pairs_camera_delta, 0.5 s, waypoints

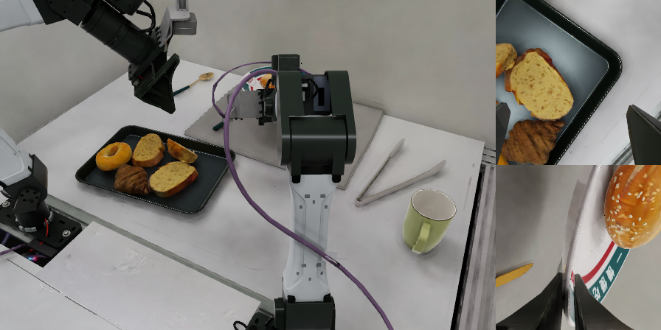R 90 -151 1018, -13 -16 98, -8 -98 -17, 6. L -148 -137 798, 67 44 60, 23 65 -73, 72. Camera 709, 0 -75 -66

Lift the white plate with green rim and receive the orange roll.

R: position x=+1 y=+49 z=+43 rotation rx=+0.2 ry=+0.1 rz=+0.0 grip=-6 | L: position x=+0 y=+0 z=+1 rotation rx=+0.0 ry=-0.1 rz=+0.1
